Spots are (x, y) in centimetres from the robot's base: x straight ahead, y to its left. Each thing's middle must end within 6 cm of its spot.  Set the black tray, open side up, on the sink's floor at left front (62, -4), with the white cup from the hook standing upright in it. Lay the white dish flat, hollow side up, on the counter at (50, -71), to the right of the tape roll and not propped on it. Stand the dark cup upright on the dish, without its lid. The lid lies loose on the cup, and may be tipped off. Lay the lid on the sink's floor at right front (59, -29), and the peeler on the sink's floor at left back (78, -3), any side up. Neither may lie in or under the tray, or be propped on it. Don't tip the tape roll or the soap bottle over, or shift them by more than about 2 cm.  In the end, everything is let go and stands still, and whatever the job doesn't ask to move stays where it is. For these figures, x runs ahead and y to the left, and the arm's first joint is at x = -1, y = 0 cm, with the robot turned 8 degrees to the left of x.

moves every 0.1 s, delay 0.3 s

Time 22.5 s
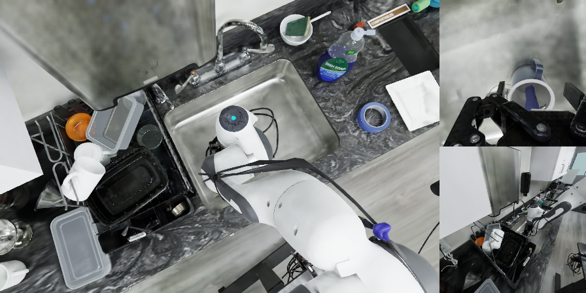C576 R512747309503600501401503485088e551609224

R492505503499503503500
R495504502
R498502502
hold
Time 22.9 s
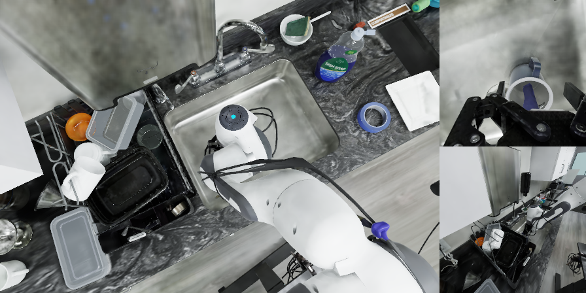C576 R511748309501600501401501487088e551610225

hold
hold
R500499498
R500499498
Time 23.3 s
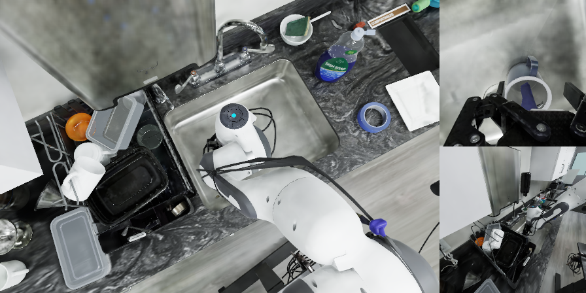C576 R510749310500600500401500488088e551612226

R501499498
R501499498
R502499498
R502499498
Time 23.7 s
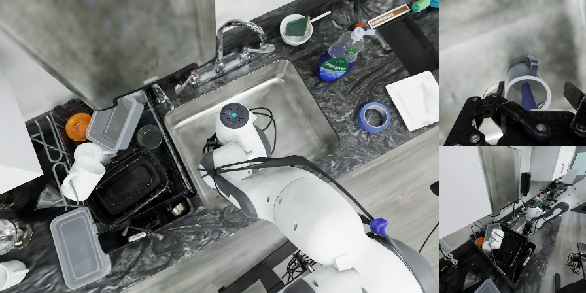C576 R510749310499600500401499488088e551612226

R502499498
R502499498
R502499498
R502499498
R502499498
R501499498
R501499499
hold
R501505501
R501511502
R501524505
R501536508
R500539512
R498537517
R497527522
R495517525503499500500
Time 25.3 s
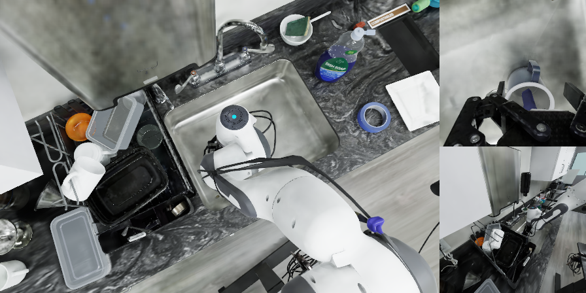C576 R510753309500600498401500489088e551614227

R495510525503499500500
R496507521
R498507516
R499507512
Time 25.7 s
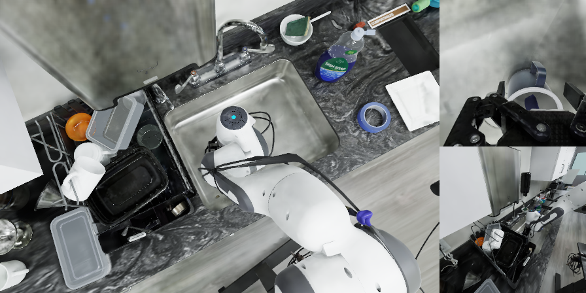C576 R510759311500600498401500489088e550620229

R499507510
R500507509
R500507508
R500506507
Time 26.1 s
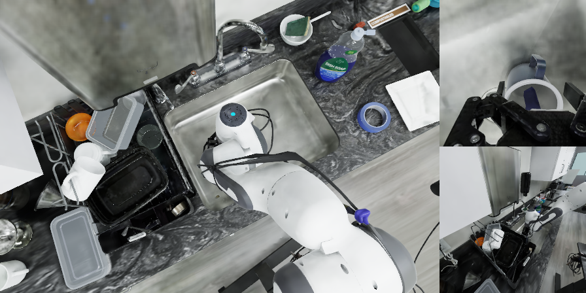C576 R510759313500600498401499489088e550622230

R500505505
R499503503
hold
hold
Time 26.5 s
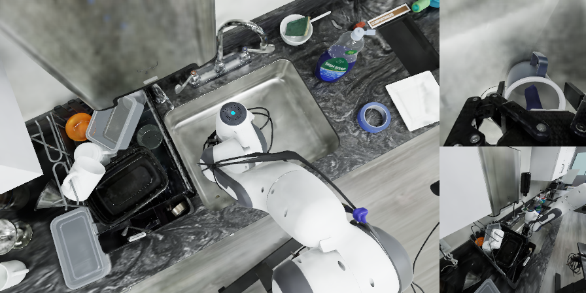C576 R510761315500600499401499488088e550623230

hold
hold
hold
hold
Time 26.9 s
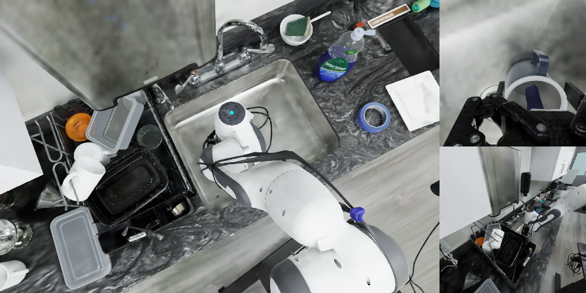C576 R510761316500600499401500488088e550625230

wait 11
R501499500500500500487
R501499500500500500487
R501499499500500500487
hold
hold
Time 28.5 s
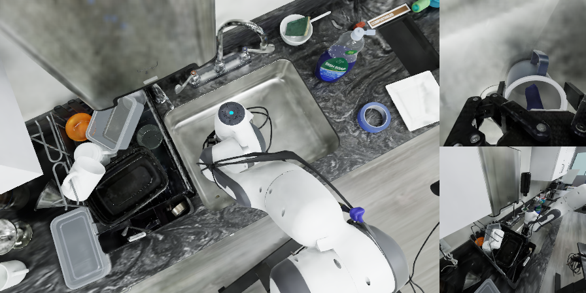C576 R509761316500600499401500488087e549625230

hold
hold
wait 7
R500496500
R500491501
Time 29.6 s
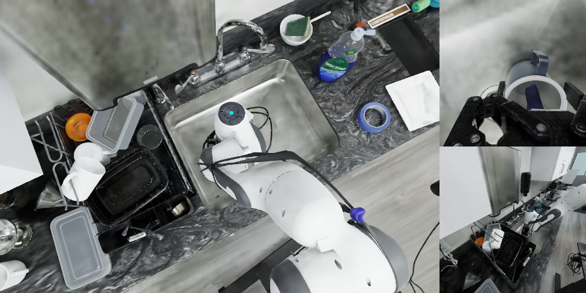C576 R510761315501600499401500488087e550624230

R507484500500499501490
R513479500500498500490
R533483499500495500490
R549488498500492501490
R561494497499489501490
R565498498500488502490
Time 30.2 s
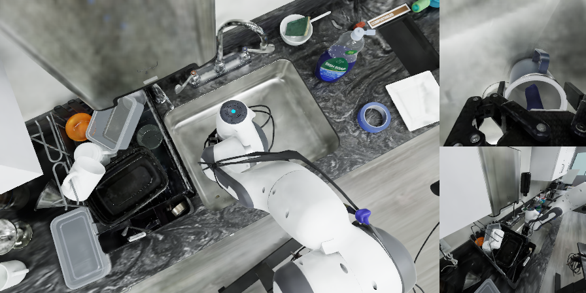C576 R512757316501600500401501488087e551621230

R563499498500488502490
R559499497501488503490
R555498497501487503490
R554497498501487503490
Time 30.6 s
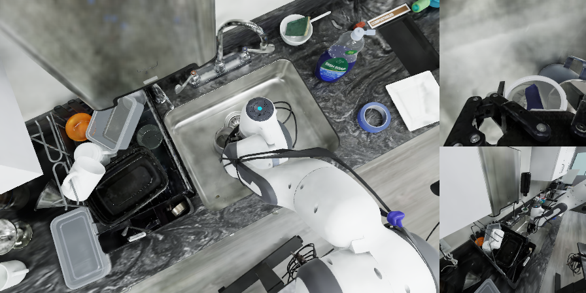C576 R531755316503600499402502480087e559616230

R554497499501487503490
R554497501501487503490
R554498502501487503490
R554498502501487503490
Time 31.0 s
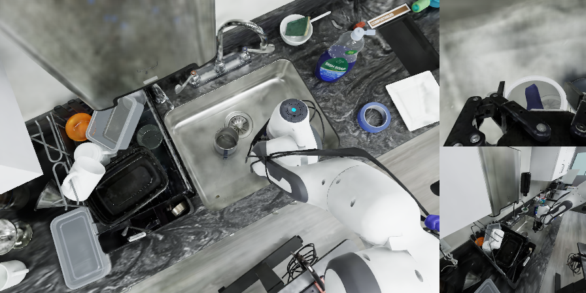C576 R552756315503600498404502471087e570612230

R542511503499489502490
R530524503497491501490
R512542503494493500490
R500558504491495498490
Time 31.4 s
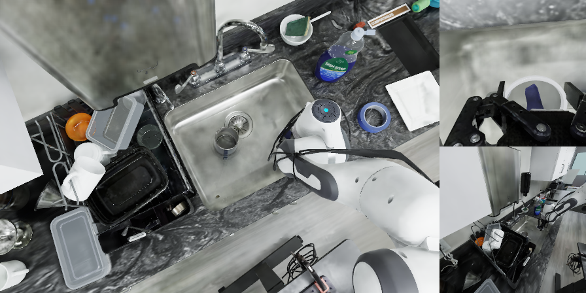C576 R572756314503600497408502461087e579611230

R495563509492496498490
R496562513494497498490
R498553515497498498490
R500543516498498498490
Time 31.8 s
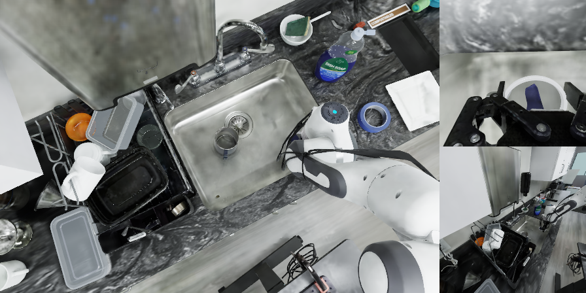C576 R578766310504599490410500457087e582618232

R500531515
R500522515
R500514513
R500510512
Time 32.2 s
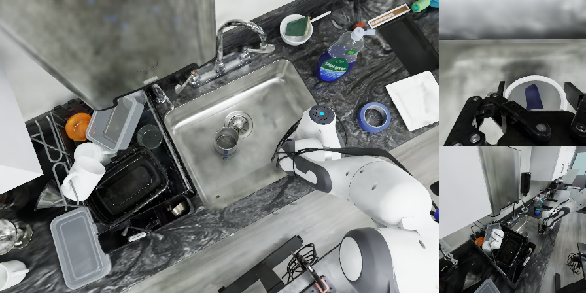C576 R577778310506599487410499456087e581629236

R500508510
R500508509
R499508508
R499508508
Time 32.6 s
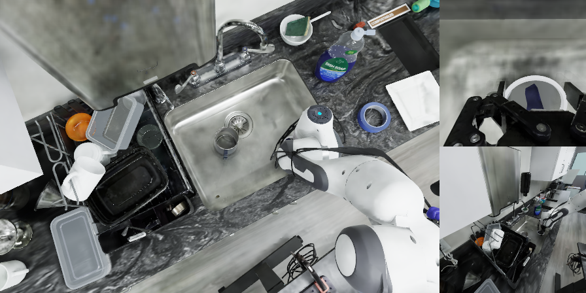C576 R577780312506599487410500456087e581632236

R499507508
R500505509
R500501508
R501499505
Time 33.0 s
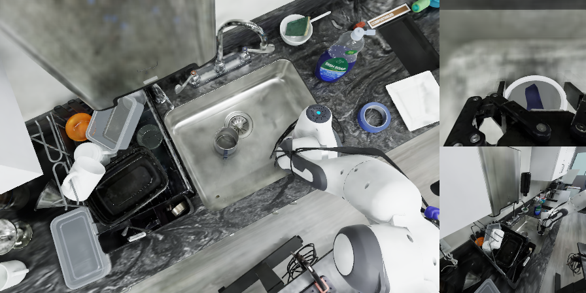C576 R577781312506599486410500456087e580634237

R501499502
hold
R500499499
R499499498
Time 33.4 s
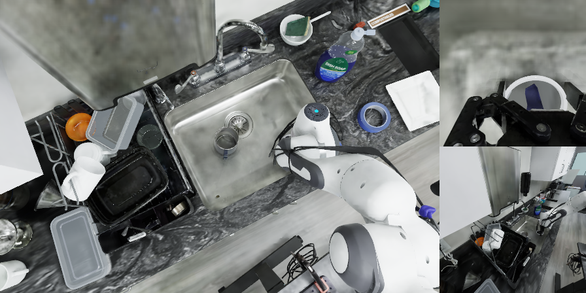C576 R577782314507599487411500455087e580636237

R499499498
R499499498
R499499498
R499499498
R499499498
R499499498
R499499498
R499499498
R499499498
R499499498
R499499498
R499499498500500501514
R500499498
R500499499
hold
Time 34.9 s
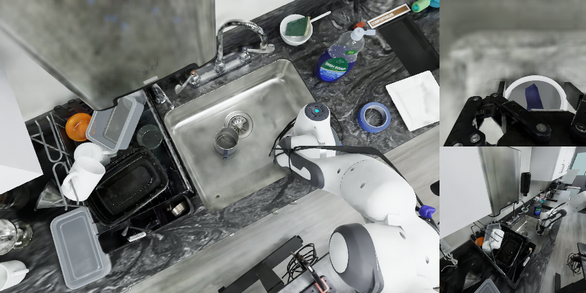C576 R577782314507599487411500455087e580636237

R500497501
R500497502
R499498502
R499499501
